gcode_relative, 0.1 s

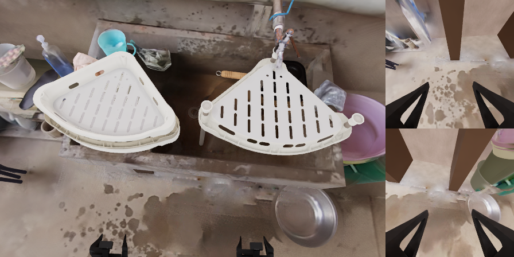R 602 -284 -346, 78 -7 -62, 3 -99 16, 89. L 593 275 -346, 79 5 -61, -2 -99 -11, 89. Base. Camera 679 -24 677, 36 0 -93, 3 -100 2

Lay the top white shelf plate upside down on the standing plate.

T2 G91 G1 X0.0 Y0.0 Z0.0 A0.0 B0.0 C0.0 S88.9
M100 (base) 4.4 2.2 0.0
